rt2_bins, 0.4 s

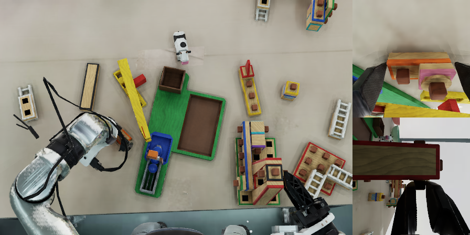R 193 -215 171, 87 49 -1, 1 0 100, 13. L 331 148 14, 20 -15 -97, 71 71 3, 81. Camera 78 5 928, 31 -1 -95, -2 -100 0

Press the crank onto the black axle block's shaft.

0 128 128 128 128 128 128 255 127 128 128 127 128 128 174
